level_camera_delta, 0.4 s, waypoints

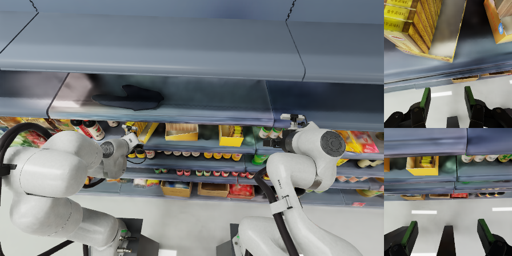R 376 745 415, 0 88 48, 100 2 -3, 85. L -321 1017 553, 8 85 53, 99 1 -15, 51. Camera 1133, 1 83 55, 100 -1 0

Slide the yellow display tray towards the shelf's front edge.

L527542549504501499499
